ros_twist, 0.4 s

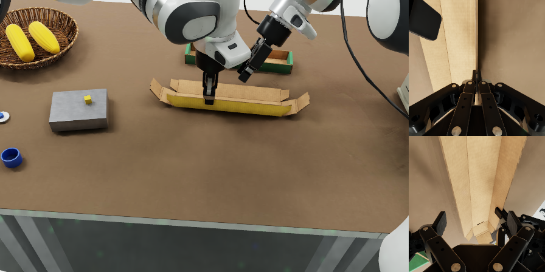R 546 -114 59, -40 52 -76, -87 5 49, 87. L 480 -37 38, 1 0 -100, -100 6 -1, 4. Camera -246 -17 721, 66 -1 -75, 3 -100 4

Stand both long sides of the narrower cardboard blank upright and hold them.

right_twist: {linear: {x: -0.001, y: 0.002, z: -0.002}, angular: {x: 0.00, y: 0.00, z: 0.00}}
right_gripper: {position: 0.088}
left_twist: {linear: {x: -0.001, y: 0.001, z: -0.001}, angular: {x: 0.00, y: 0.00, z: 0.00}}
left_gripper: {position: 0.000}
